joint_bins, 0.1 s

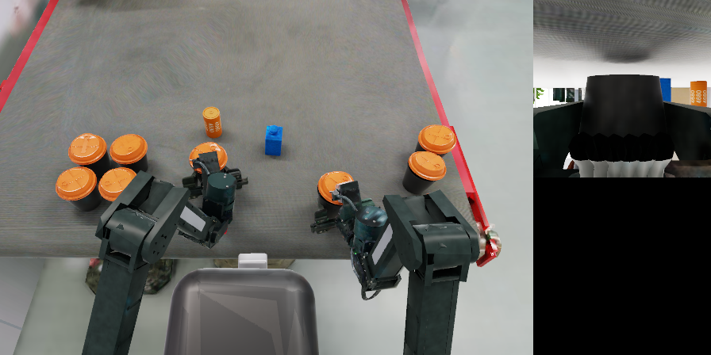R joints 6 125 35 71 -9 -3, 445 -169 45, 89 28 -37, -30 95 0, 67. L joints -26 136 63 49 -36 -12, 524 144 45, 90 24 -36, -26 97 2, 67. Camera -17 -1 842, 55 0 -84, 2 -100 2

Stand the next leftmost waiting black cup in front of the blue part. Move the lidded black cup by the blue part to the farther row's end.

141 131 138 120 135 129 163 136 132 139 118 119 122 162
